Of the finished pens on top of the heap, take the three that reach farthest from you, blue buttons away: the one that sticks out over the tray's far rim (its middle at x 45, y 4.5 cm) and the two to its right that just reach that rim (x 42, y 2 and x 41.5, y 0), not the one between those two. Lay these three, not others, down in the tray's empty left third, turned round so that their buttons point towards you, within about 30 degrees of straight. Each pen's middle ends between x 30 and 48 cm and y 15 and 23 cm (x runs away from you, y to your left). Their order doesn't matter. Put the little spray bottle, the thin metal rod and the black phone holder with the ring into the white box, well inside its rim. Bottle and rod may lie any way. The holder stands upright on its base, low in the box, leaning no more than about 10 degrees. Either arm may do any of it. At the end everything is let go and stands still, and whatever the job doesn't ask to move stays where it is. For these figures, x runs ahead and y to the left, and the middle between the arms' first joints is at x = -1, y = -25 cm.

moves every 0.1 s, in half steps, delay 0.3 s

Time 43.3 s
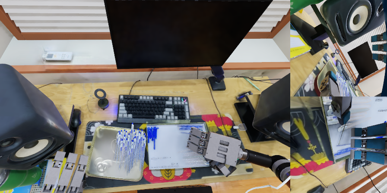C560 R572672280506593537568524430018e684634224 L442651253495537593499407537144e453651177

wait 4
R504480504506500502500
R506460506512498505500
R523448515520504505506
R539438526526510505506
R563470529516512493510
R583500532503512480508
R587502530499510476508
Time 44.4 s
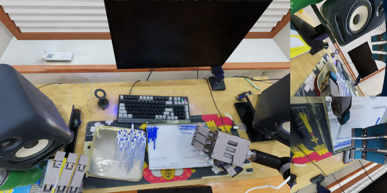C560 R575662283504587548566534433022e687636221 L442651253495537593499407537144e453651177

R587496528501508472506
R587500530509514468506
R587504532516518465500
R583510532518524463500
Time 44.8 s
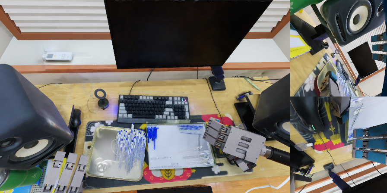C560 R591661288519584551565528429032e688640213 L442651253495537593499407537144e453651177

R581512536522532465500
R575516527517536471500
R569518521511536478500
R558520511505532484500
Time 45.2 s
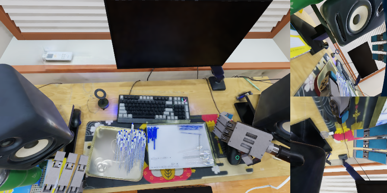C560 R613662297552566554558518421037e685643208 L442651253495537593499407537144e453651177

R552522502503532486500
R538516500503524488500e485502485
R524514495500516492500e504500498
R516504501502506494500
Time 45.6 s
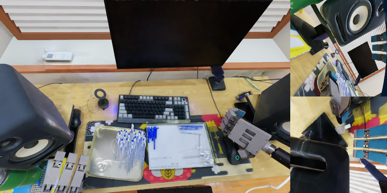C560 R626665301573553543541517410038e675646199 L442651253495537593499407537144e453651177

R502502500
hold
hold
hold
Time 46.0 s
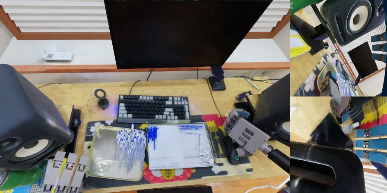C560 R632668301581548534530516406038e673646197 L442651253495537593499407537144e453651177

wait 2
R502502502500502500500
R502502504500504498500
R502502504
R500502504e506498508
hold
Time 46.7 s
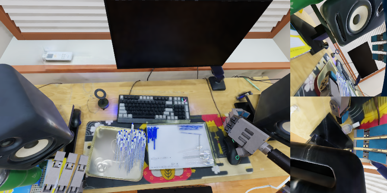C560 R632668301582547533529516406038e672646197 L442651253495537593499407537144e453651177

R502500502502502498506
R502502504500502498506
R502504504500502498500
R502502504
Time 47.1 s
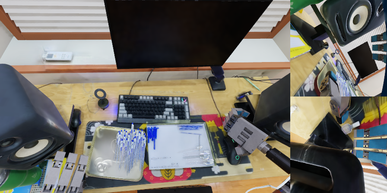C560 R633669302582547533529516405038e672646198 L442651253495537593499407537144e453651177

R502504502
R502502504500504498500
R502502504
R502502504
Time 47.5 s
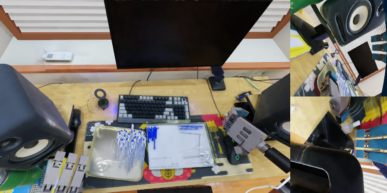C560 R633669302583546532528516405042e671646198 L442651253495537593499407537144e453651177

R504502504502502498500
R502502504
hold
R502502504500502498500
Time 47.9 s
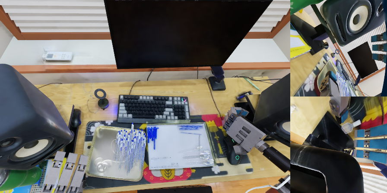C560 R633670303584545530526516405042e670646198 L442651253495537593499407537144e453651177

R502502504
R502502504
R502502504502502500500
R502502504
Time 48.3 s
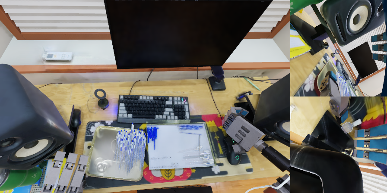C560 R634670304585544530525516405042e670646198 L442651253495537593499407537144e453651177

R502504502500502498500
R504502504
R502502504
R502502504502502498500
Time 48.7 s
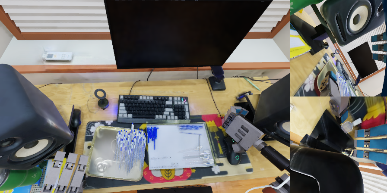C560 R634671304585544529525516404042e669646198 L442651253495537593499407537144e453651177

hold
R502502502
R502504502
R504504502
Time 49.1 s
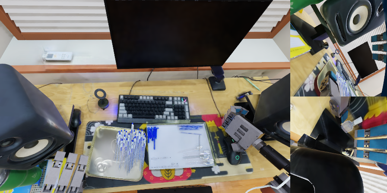C560 R634671305586542528524516404042e669645198 L442651253495537593499407537144e453651177

R504502502
R502502502
R502504502
R504504504
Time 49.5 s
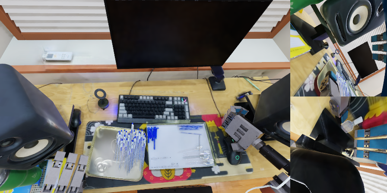C560 R635672306586542528524516404042e669645198 L442651253495537593499407537144e453651177

R504502502
R500500500
R500500500
hold
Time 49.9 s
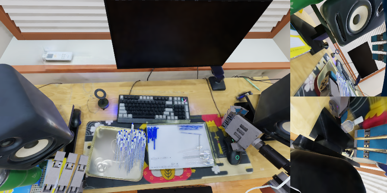C560 R635673306586542528524516404042e669645198 L442651253495537593499407537144e453651177

hold
R500500500500506500500
R500502500500510498500
R500500500500500500500
R500500500500500500500
hold
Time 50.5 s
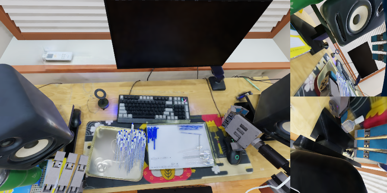C560 R636673306587542526521517404042e668645198 L442651253495537593499407537144e453651177

hold
hold
hold
hold
